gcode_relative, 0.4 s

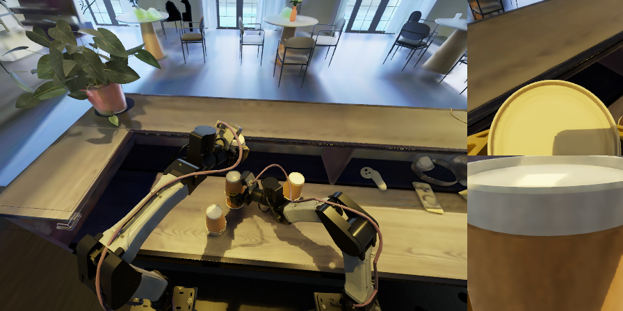R 389 82 115, 49 85 -21, 86 -50 -4, 79. L 404 81 353, 77 -57 -30, -60 -80 -4, 61. Camera -80 76 811, 69 2 -73, 4 -100 1

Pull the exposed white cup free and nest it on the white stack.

T1 G91 G1 X1.7 Y2.1 Z4.0 A2.1 B-2.7 C-0.1 S75.1
T2 G91 G1 X-2.6 Y2.0 Z0.7 A3.2 B6.1 C0.2 S56.8
